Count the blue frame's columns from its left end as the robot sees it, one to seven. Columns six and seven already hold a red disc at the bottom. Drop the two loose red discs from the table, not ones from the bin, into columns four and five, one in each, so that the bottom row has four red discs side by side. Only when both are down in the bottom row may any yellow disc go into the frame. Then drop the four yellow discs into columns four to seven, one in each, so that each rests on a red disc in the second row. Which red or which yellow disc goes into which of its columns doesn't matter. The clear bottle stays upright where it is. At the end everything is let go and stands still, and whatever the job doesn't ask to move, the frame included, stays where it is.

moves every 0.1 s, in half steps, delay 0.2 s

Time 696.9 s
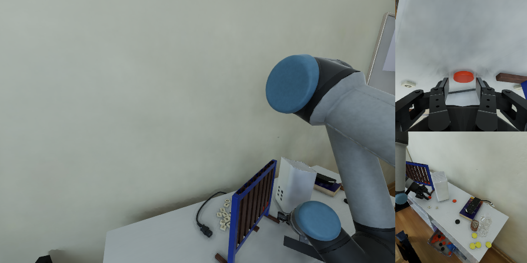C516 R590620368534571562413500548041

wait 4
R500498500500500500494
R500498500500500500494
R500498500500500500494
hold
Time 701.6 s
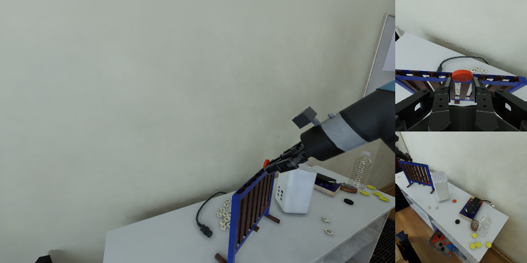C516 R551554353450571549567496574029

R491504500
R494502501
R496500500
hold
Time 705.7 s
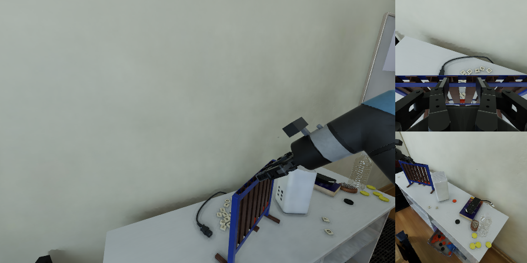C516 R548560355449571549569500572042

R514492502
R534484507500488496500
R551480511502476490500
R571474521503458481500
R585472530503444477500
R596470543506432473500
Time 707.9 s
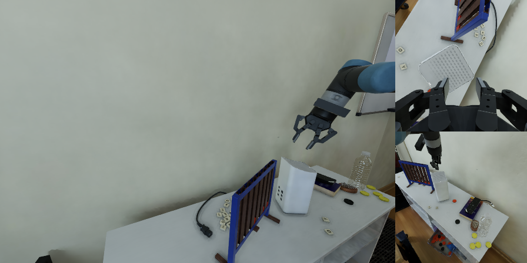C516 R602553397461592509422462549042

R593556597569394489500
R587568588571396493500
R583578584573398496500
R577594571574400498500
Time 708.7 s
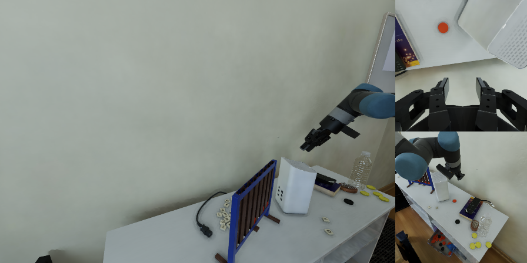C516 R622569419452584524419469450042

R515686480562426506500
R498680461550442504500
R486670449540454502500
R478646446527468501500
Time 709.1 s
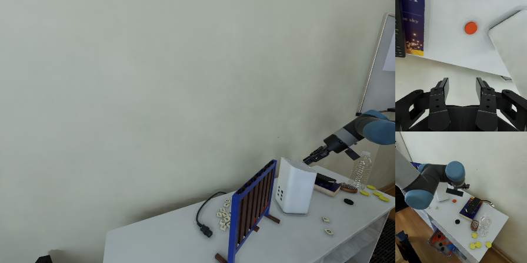C516 R627588420441576528444487418042

R475624448516480502500
R479594457510490502500
R482570464505496502500
R487546475
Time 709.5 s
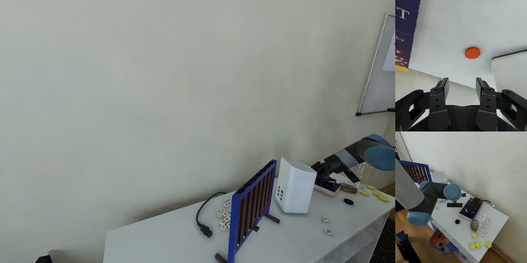C516 R625606415436572529458499409042

R493528484
R495516489
R497510493
R498506495
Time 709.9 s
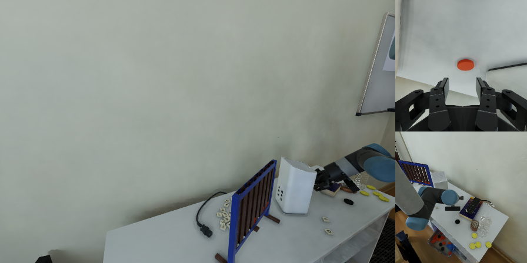C516 R623612412436571529459501409042

R498506495
R498504496
R498504496
hold
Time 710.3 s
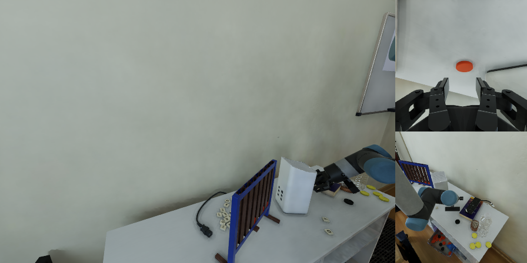C516 R623613411436571529459501409042

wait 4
R495504504
R491512504
R485522506
R480530509
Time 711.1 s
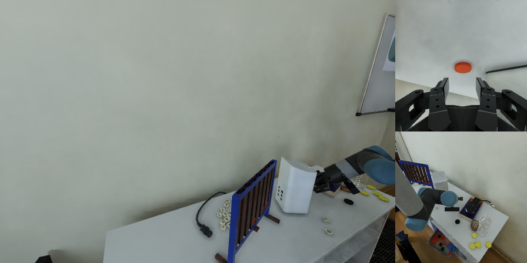C516 R623614411435570529459500409042

R478532510
R479534512
R483528510
R486522508
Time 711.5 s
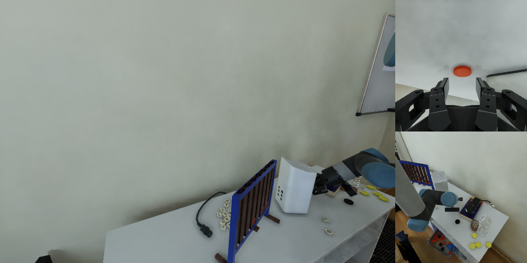C516 R621617411435571529459500409042

R490514507
R493508505
R495504504
R497500503
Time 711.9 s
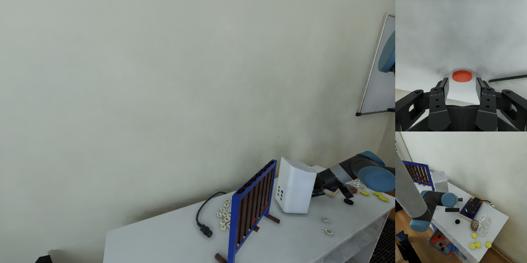C516 R619620412435571529459500409042

hold
hold
hold
hold
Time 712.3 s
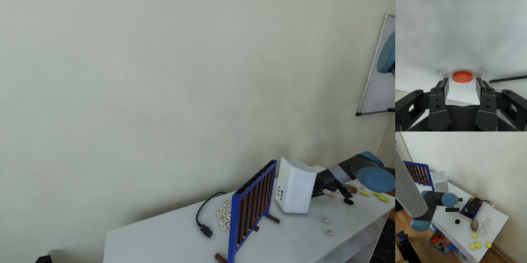C516 R619620413435571529459500409042

hold
R500500500500498500494
R500500500500498500494
R500500500500498500494
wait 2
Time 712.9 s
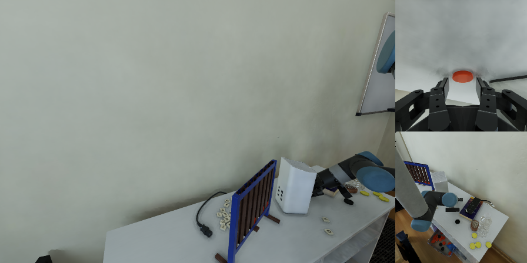C516 R619620413435570529459500409039

hold
hold
hold
hold
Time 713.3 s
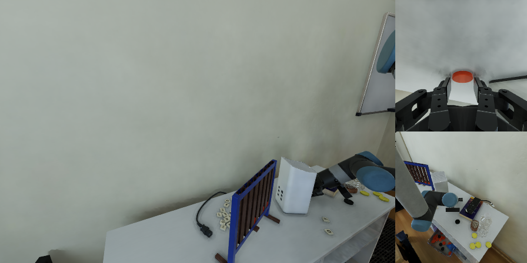C516 R619620413435570529460500408035

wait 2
R502500499499502498465
R502500499500502500465
R502500499500500500465
hold
R499500498498500501471
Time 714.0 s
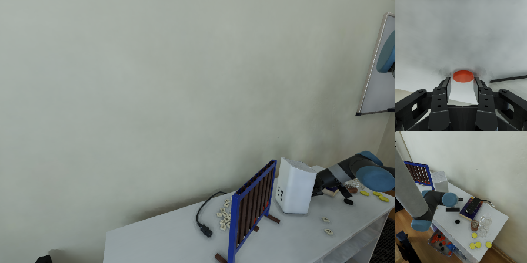C516 R619620413435571529459500409032

R499500498498500501471
R509492500500500500471
R519484503
R540460506492508501490
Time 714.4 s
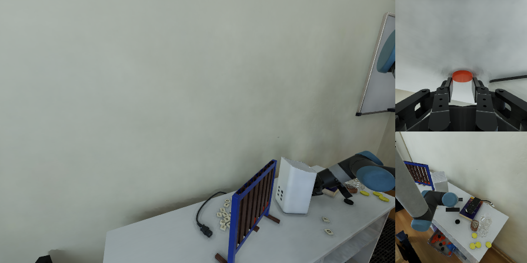C516 R619620413435571529460500409029

R559436511483516505490
R571398512464532512490
R577366512448548516490
R562342508435564520490
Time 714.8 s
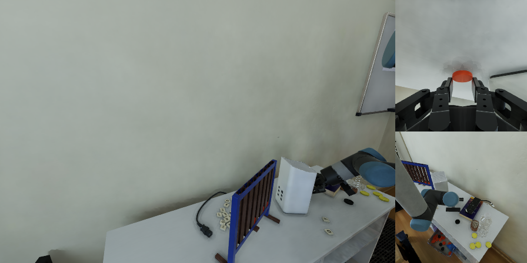C516 R623616413435571528457497410029

R546328500425574524490
R520328491421582524490
R499332483419588525490
R476340476419590525490
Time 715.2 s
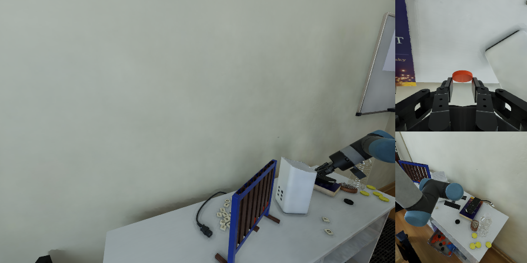C516 R630598414436573525439472426029

R460348469419592525490
R444360463421592524490
R435368457424592525490
R424376452425592524490
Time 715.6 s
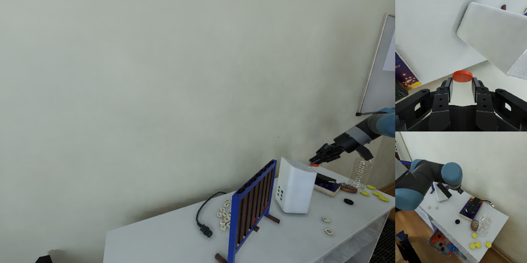C516 R629579412438574524423446467029

R418382449428594525490
R410390445430594524490
R406398441432594525490
R400406437435594526490
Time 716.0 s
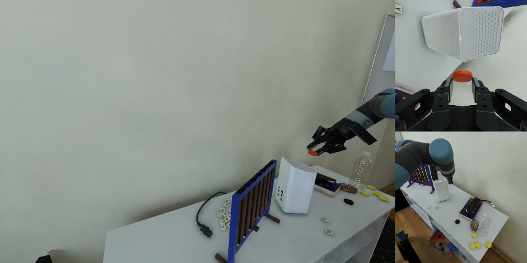C516 R620563407439576524426435517029

R397412434438594527490
R391420432440592528490
R389428431443592529490
R385436428446590530490
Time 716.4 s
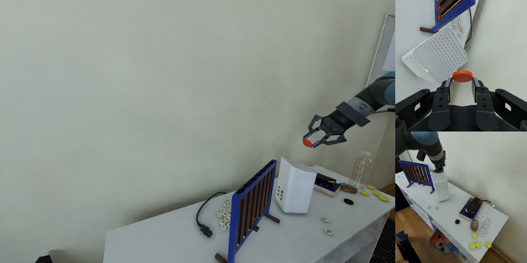C516 R609551399441576527448439560029

R384444426448590532490
R383454423453588532490
R380462422455586533490
R379476420458584534490
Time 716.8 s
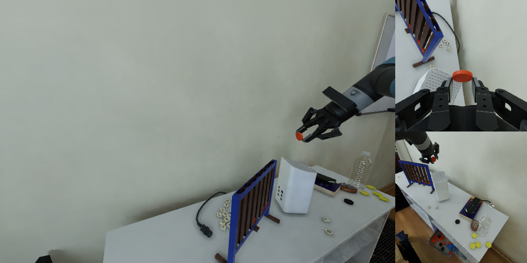C516 R595543391443576531484452586029

R379486418459582536490
R377502414461580537490
R376514412464580538490
R380534411468574536490
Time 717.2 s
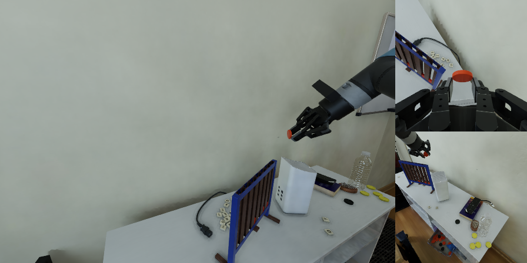C516 R581539382445575538522469593029

R384548409470570535490
R399564414474560531490
R410574419480552529490
R428576431485536520490
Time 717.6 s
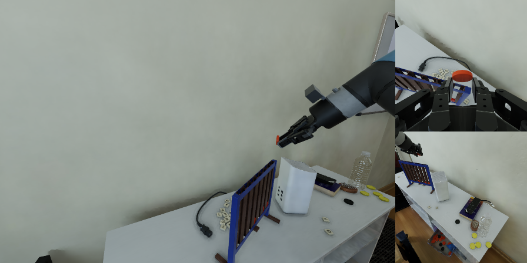C516 R566543371448573544554488584029

R444574442490522513490
R461560456494512507490
R472550466497506503490
R484534479
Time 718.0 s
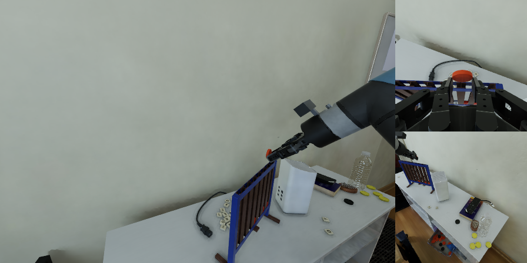C516 R557551363449571548568499573029

R490522487
R494512492
R496508495
R498504496
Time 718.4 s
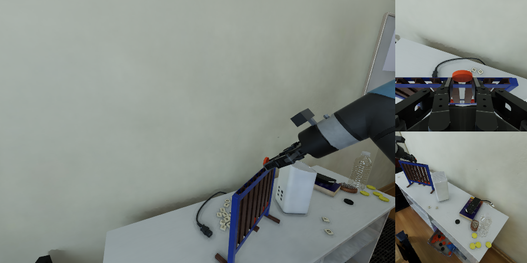C516 R555556360449571549569500572029

R499504498
hold
hold
hold
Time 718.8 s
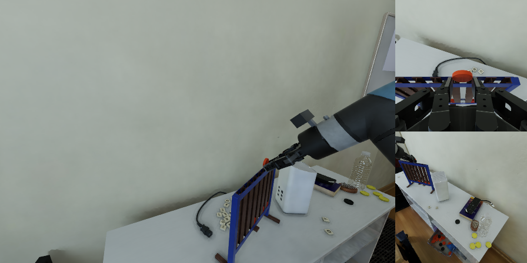C516 R554556360449571549569500572029

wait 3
R496500502
R493502505
R494506507
R495508509
R495508509
R497510508
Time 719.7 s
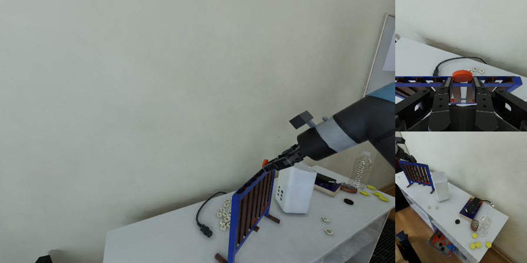C516 R554557360449571548569500572029

R497510508
R497510508
R499508507
R499508507
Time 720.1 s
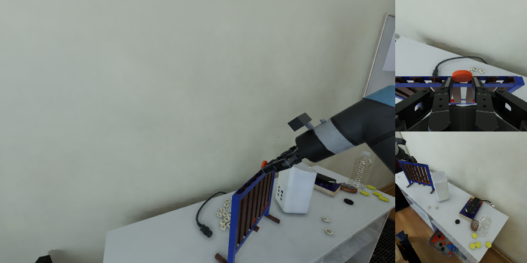C516 R554559360449571548569500572029

R501506506
R502506504
R502504504
R502502504
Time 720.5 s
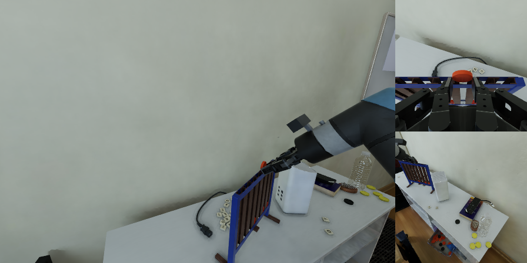C516 R553559361449571549569500572029

R502500504
hold
hold
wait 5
R500500500500500500514
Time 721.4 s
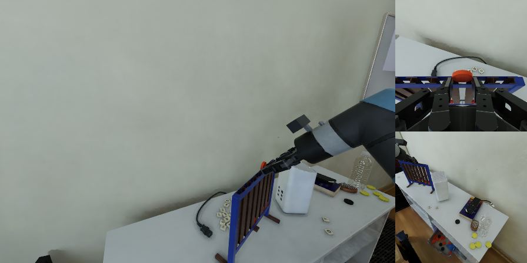C516 R554560361449571549569500572029

R500500500500500500513
R500500500500500500513
R500500500500500500513
R500500500500500500509
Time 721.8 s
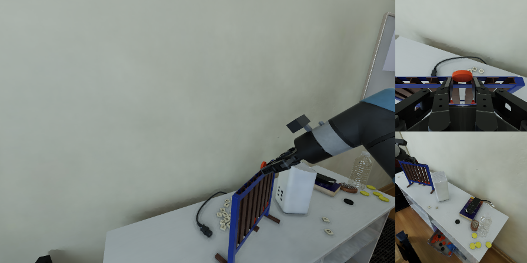C516 R554560361449571549569500572031

hold
hold
hold
hold
